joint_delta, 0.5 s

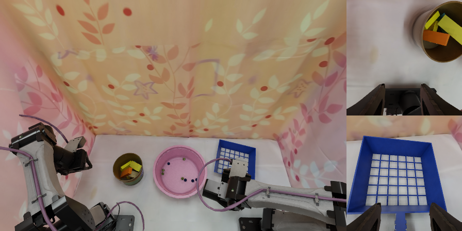R joints 69 73 37 -60 54 85, 185 -211 135, 73 -35 -59, -31 -93 17, 48. L joints 37 72 72 -91 13 28, 167 389 221, 12 -19 -97, 15 -97 21, 35. Camera -83 23 859, 62 4 -79, 2 -100 -3

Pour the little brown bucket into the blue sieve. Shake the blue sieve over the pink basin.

R500495519490487497501 L500500500500500500501
